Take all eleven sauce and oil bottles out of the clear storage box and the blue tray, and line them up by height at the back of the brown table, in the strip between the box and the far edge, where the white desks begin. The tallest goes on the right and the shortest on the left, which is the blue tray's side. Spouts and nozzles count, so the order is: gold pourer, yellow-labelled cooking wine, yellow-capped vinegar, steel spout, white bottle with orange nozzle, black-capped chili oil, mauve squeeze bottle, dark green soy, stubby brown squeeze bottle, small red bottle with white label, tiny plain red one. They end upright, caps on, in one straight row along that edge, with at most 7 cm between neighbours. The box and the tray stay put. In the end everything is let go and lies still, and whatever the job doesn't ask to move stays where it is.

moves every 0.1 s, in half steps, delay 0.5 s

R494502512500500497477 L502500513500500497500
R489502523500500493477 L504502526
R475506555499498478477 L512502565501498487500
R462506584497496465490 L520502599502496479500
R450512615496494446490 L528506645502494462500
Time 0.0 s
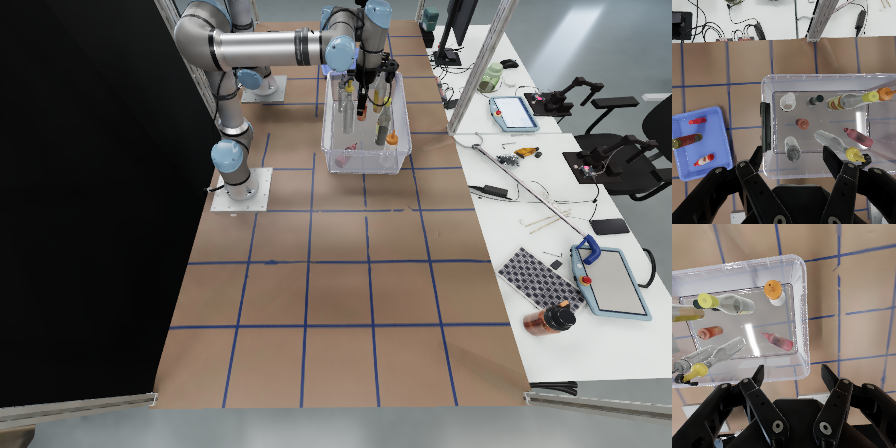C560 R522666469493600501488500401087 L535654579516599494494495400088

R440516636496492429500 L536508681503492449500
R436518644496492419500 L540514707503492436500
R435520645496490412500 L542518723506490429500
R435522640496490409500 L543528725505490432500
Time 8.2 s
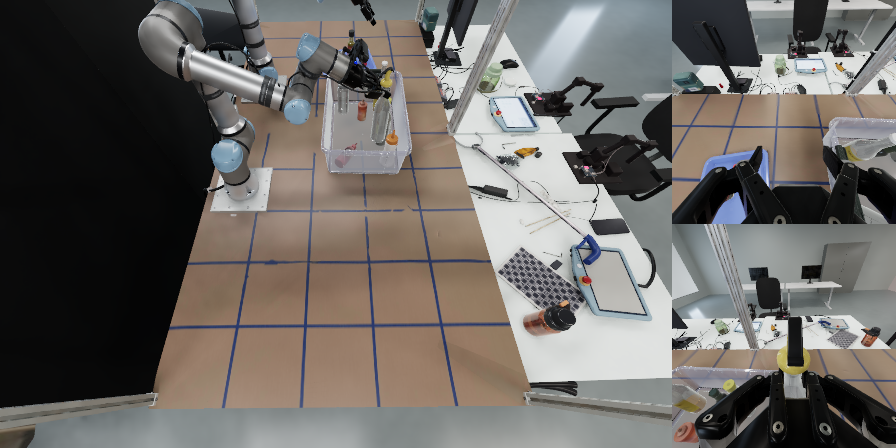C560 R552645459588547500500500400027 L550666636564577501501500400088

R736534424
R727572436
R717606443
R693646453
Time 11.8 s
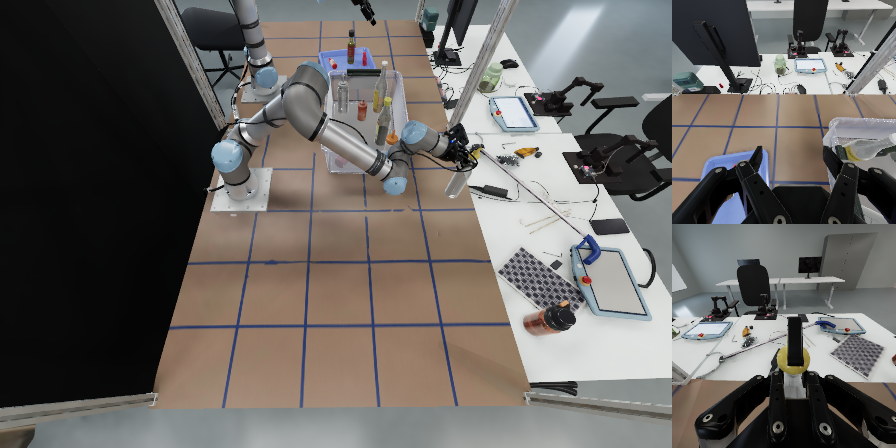C560 R633695429588547500500500400027 L550666636564577501501500400088

R500500500500500500523
R500500500500500500523
R500500500500500500523
R500500500500500500523
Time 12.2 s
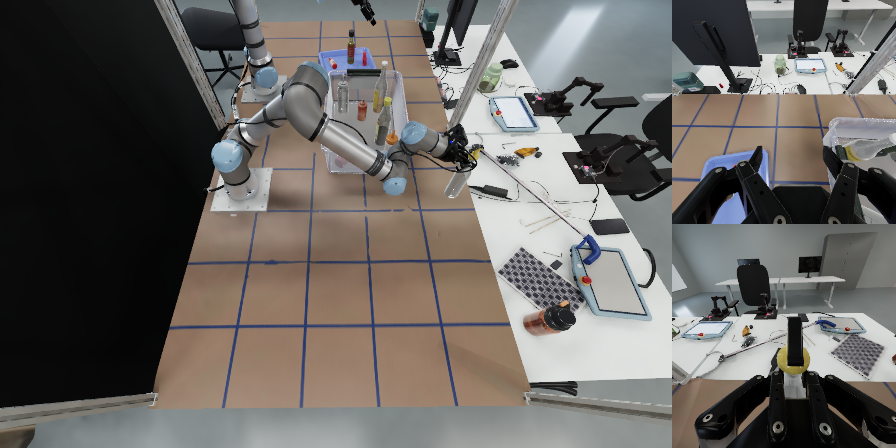C560 R633696429588547500500500400027 L550666636564577501501500400088

R500500500500500500518
hold
hold
hold
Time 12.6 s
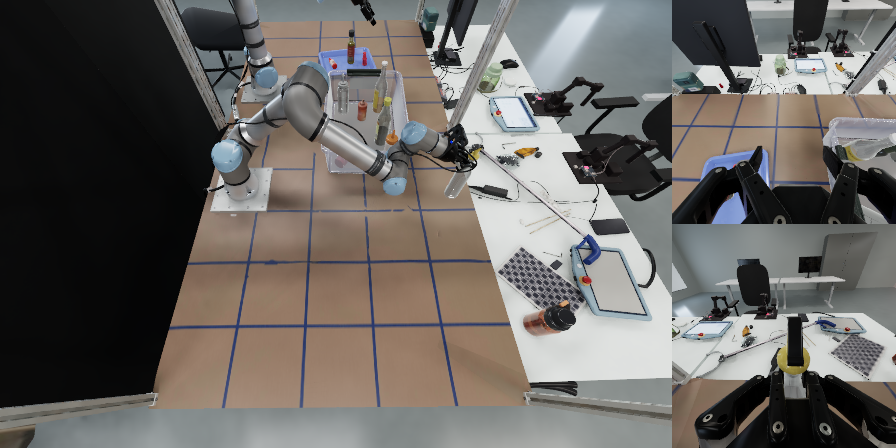C560 R633696429588547500500500400030 L550666636564577501501500400088

R487492499500500500514
R473486500500500500514
R443468499500500500513
R414446500499500498514
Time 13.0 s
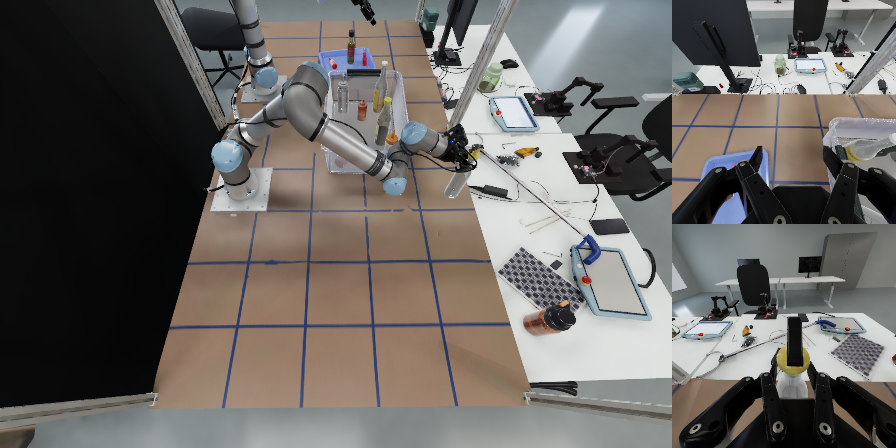C560 R633696429588547500500500400050 L550666636564577501501500400088

R392440535498498501500
R381436571
R376440619499496506500
R375444659500494507500
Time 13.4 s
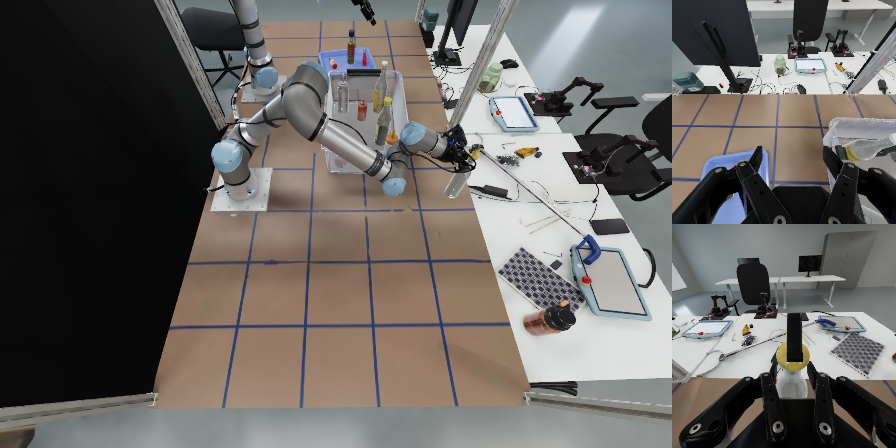C560 R631696429588548500500500400055 L550666636564577501501500400088

R378450686500494510500
R378454701498492511500
R381458711498492511500
R381458716499492513500
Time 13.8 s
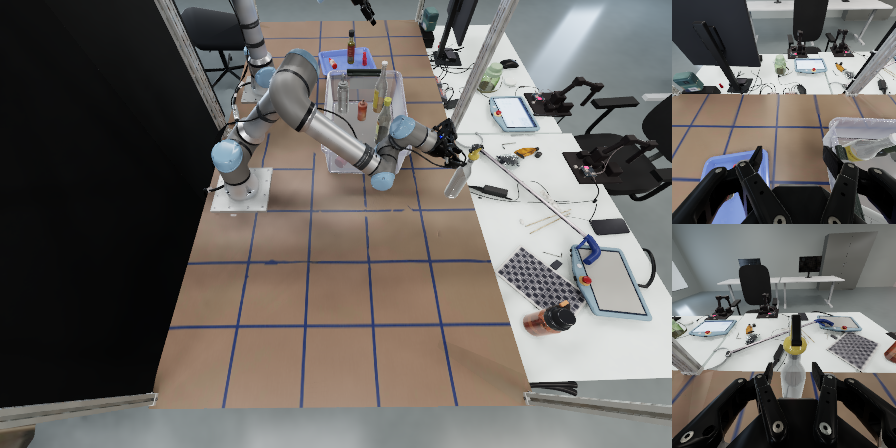C560 R618690433588548501501500400064 L550666636564577501501500400088

R383462717498492514500
R383464717498492514500
R381466718499492516500
R381468718499492516500
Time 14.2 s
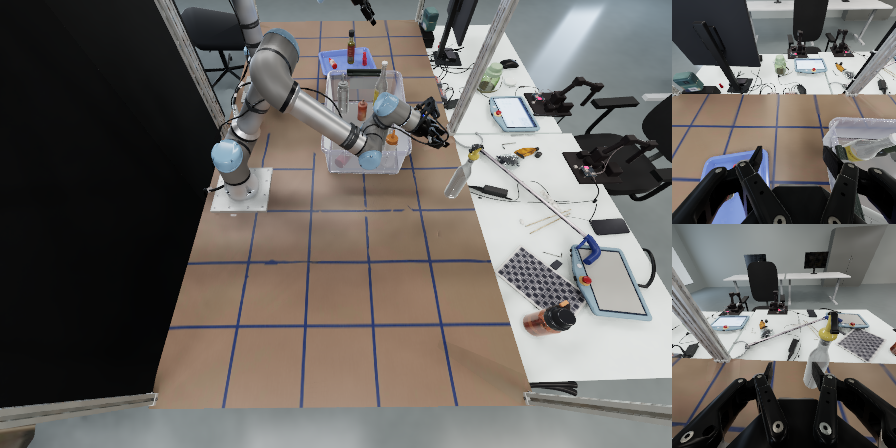C560 R604684456585552503504499400064 L550666636564577501501500400088

R382472720499490516500
R382474720499490516500
R382478720498490514500
R384476719498490514500
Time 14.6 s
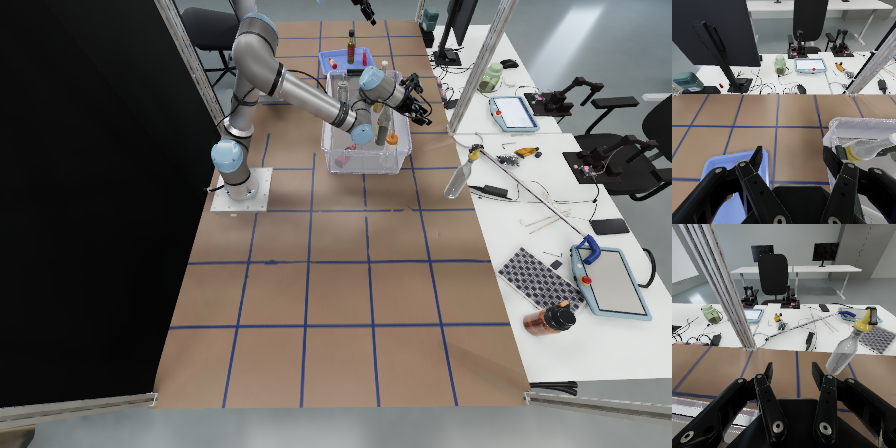C560 R592681478583556505507499400064 L550666636564577501501500400088

R382480720498492514500
R382482720499492513500
R385484720498492511500
R386488722498494511500
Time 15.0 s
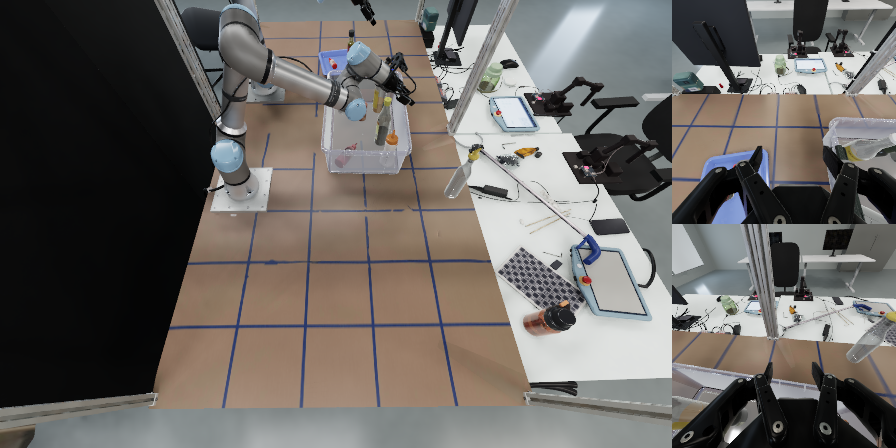C560 R578678505578562508511499401064 L550666636564577501501500400088

R394498719498494511500
R400504714499494508500
R423512681499496506500
R444516648
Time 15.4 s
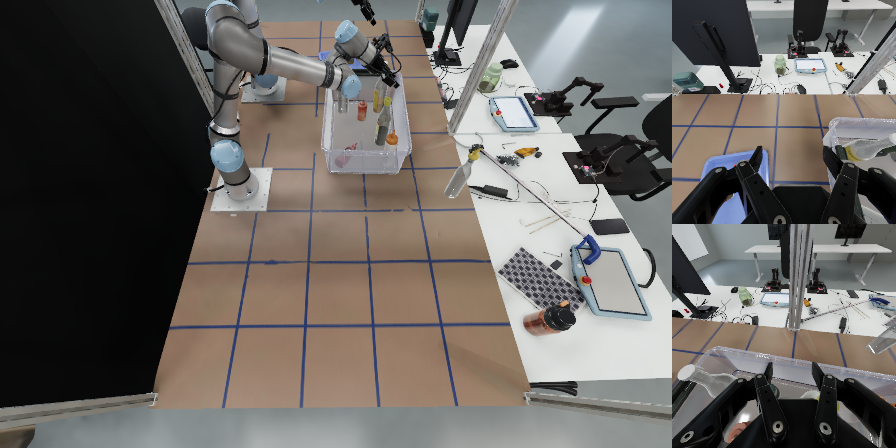C560 R564676531574566510515499401064 L550666636564577501501500400088

R469518604
R486518569
R495512541
R499508523
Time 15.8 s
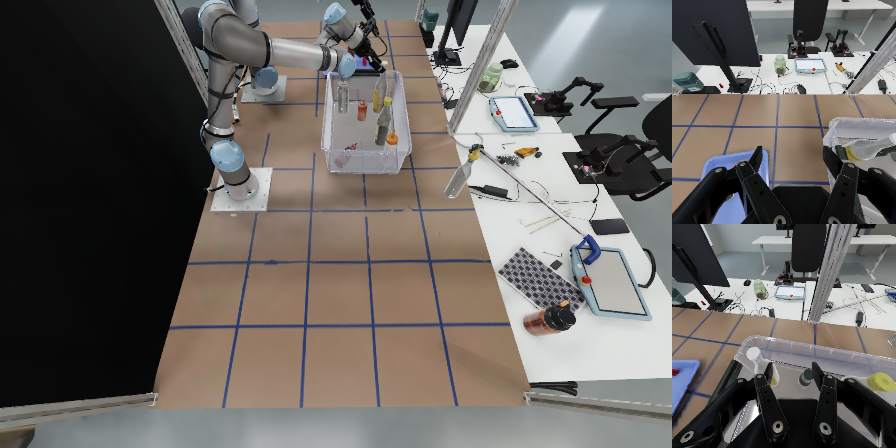C560 R552676557571570512517500401064 L550666636564577501501500400088

R498504511
R499500506
hold
hold
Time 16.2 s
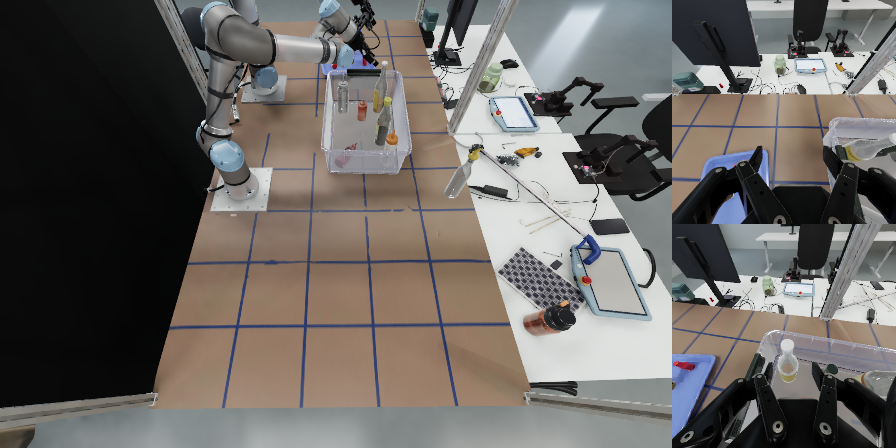C560 R547678571570571512518499402064 L550666636564577501501500400088

hold
hold
hold
R509506499
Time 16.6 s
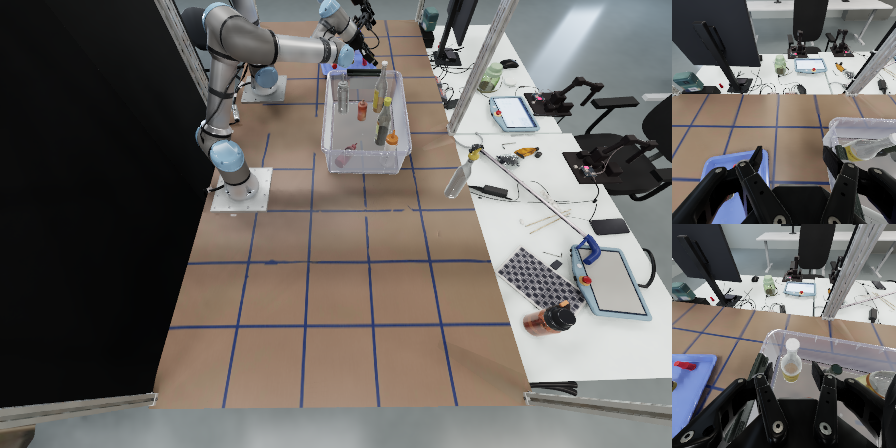C560 R547679573570571512518499402064 L550666636564577501501500400088

R516514498
R536534499
R554552500
R567564504
R573572506
R570568509
R563562509
R549548507
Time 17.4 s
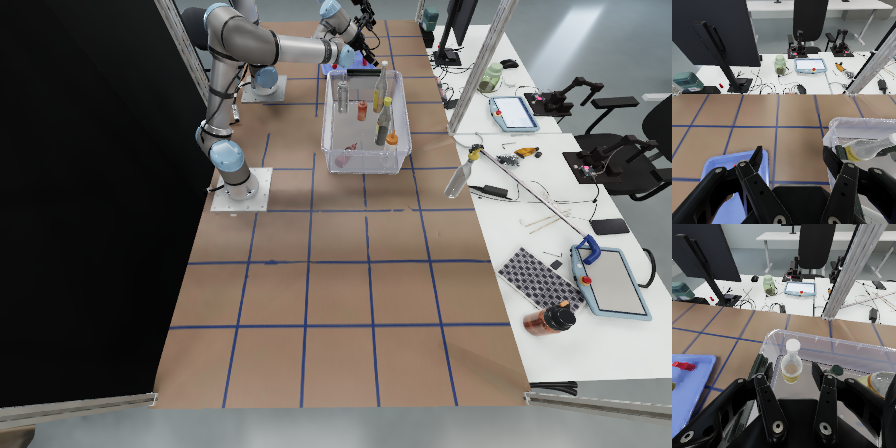C560 R548680573570571512518499402064 L550666636564577501501500400088

R538538505
R525524504
R516516501
R510508500
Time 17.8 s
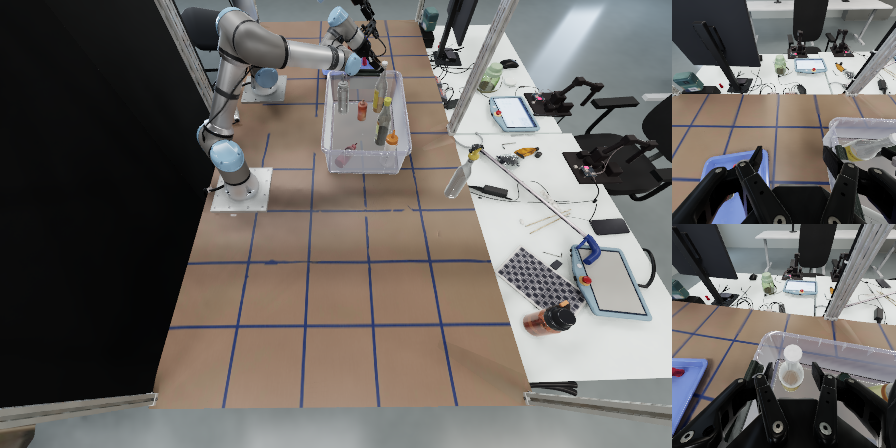C560 R556688574570571512518499402064 L550666636564577501501500400088

R506504501
R504502499
hold
hold
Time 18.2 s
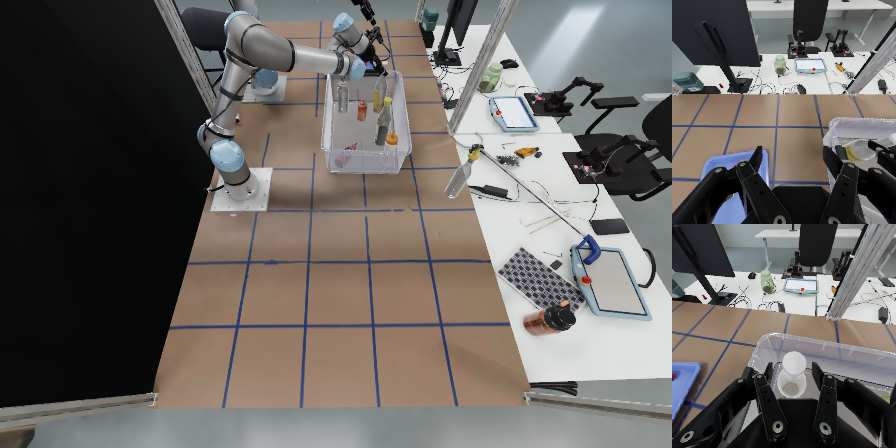C560 R561693575570571512518499402064 L550666636564577501501500400088

hold
hold
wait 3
R498500501500500500460
R498500501500500500460
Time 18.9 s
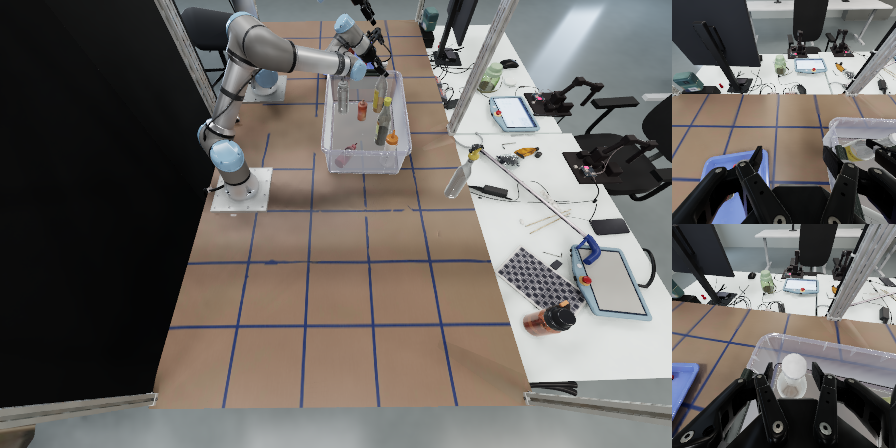C560 R562694575570571512518499402064 L550666636564577501501500400088

R498500501500500500460
hold
R497500500500500500460
R497500500500500500465
R497500500500500500474
R497500500501500502474
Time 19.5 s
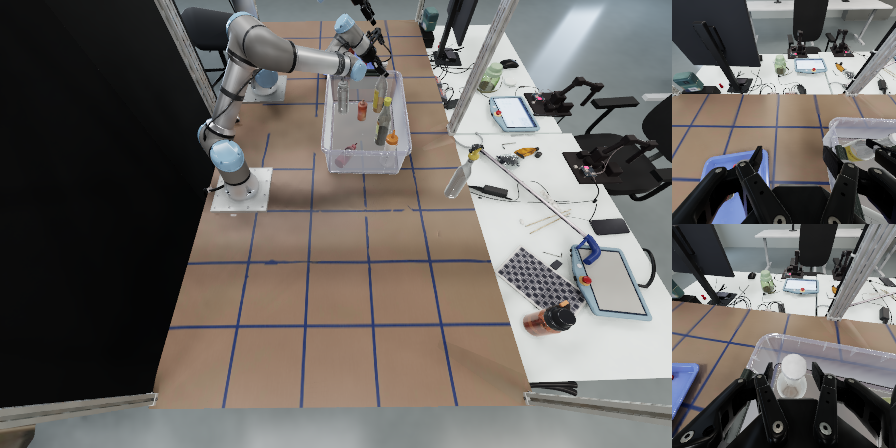C560 R562694575570571512518499402057 L550666636564577501501500400088

R497500500501500502474
hold
R498486501
R500472500
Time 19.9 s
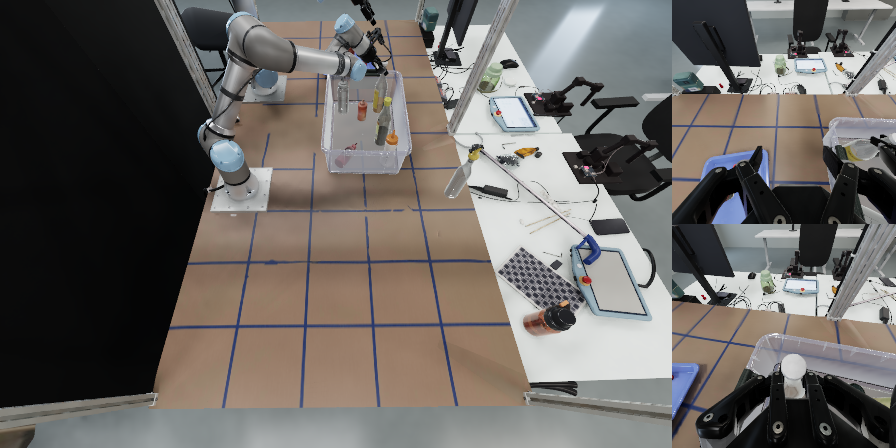C560 R562694575570570512518499402026 L550666636564577501501500400088

R502432496
R505394494
R510342486500504497490
R515308477499506498490
R524286458499508498490
R532272442499510498490
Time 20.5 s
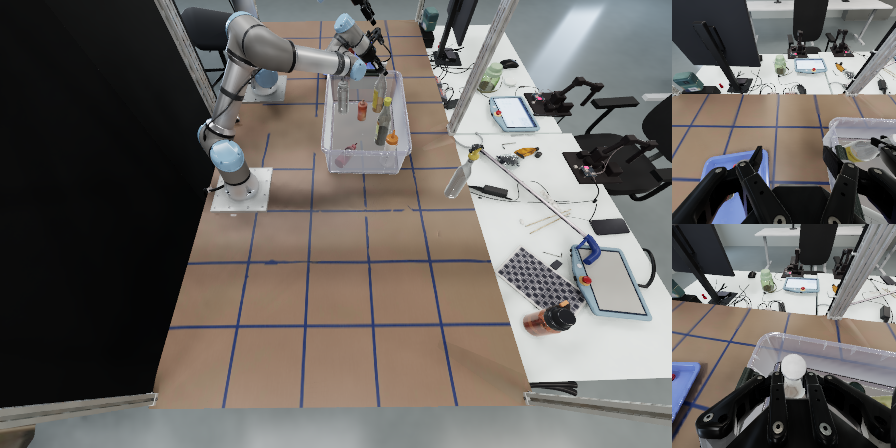C560 R561693575569571513518500402026 L550666636564577501501500400088

R548284409500512497490
R561298382500512497490
R576340349500514497490
R589378323500514497490
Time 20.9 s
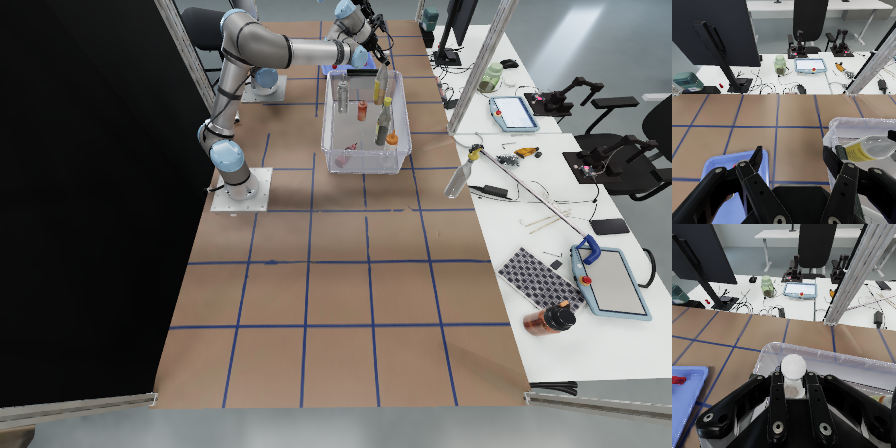C560 R562678574569571512517500402026 L550666636564577501501500400088

R598424304502516499490
R606460294502516499490
R608488287502516499490
R610508283499516498490
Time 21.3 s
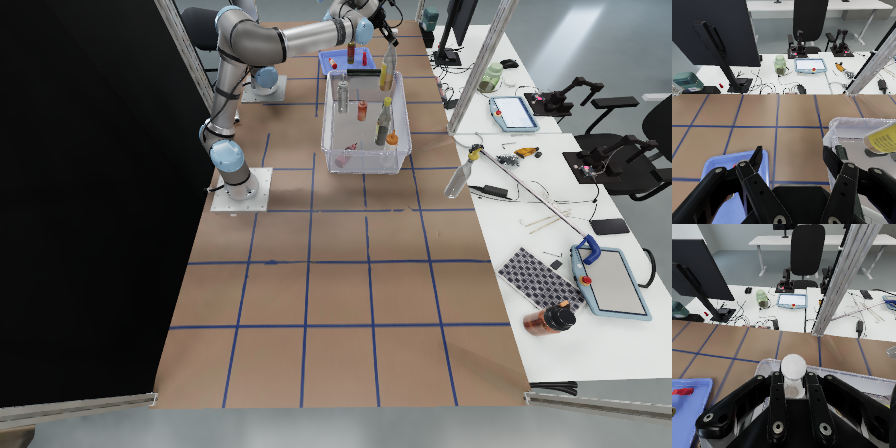C560 R567653565570571509513499401026 L550666636564577501501500400088

R610522283499516498490
R610532283499516498490
R609540284499516498490
R610550286499516498490
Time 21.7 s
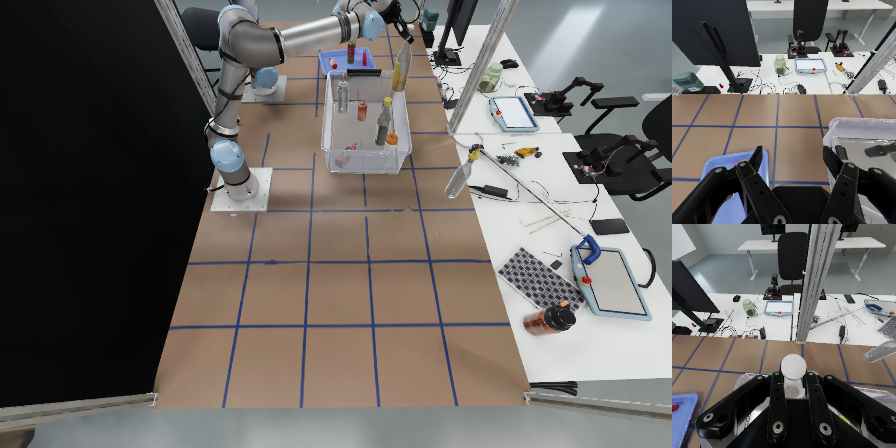C560 R579643543570571505507500400026 L550666636564577501501500400088

R608562287500516500490
R609568289500516500490
R609578291500516500490
R608586294499514498490
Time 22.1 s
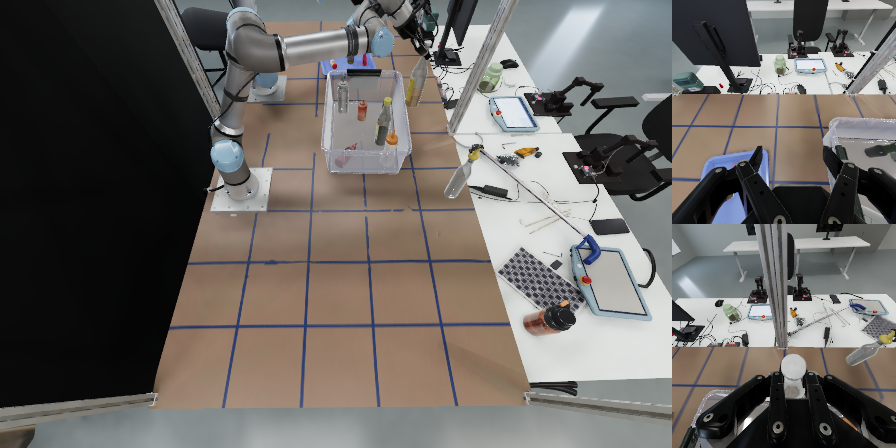C560 R592645517570571500500500400026 L550666636564577501501500400088

R608598304500514497490
R608612311500512497490
R603630335500512497490
R600644354499510498490
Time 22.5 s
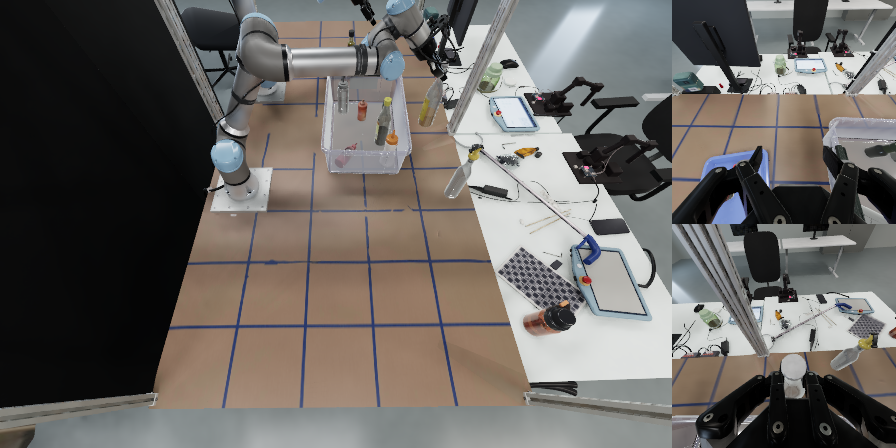C560 R606654489570572495493500400026 L550666636564577501501500400088

R586642389499508498490
R572638419499506498490
R554612449
R539588469
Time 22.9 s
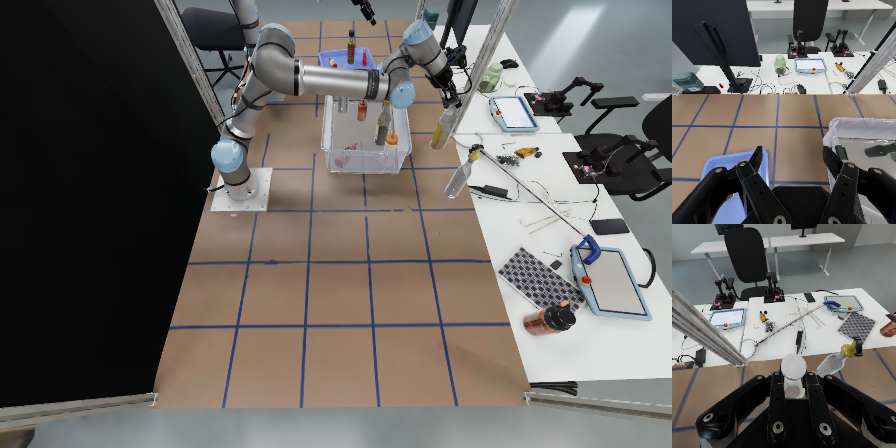C560 R619666466570571491487500401026 L550666636564577501501500400088

R526558481
R516534488
R510516493
R506506495
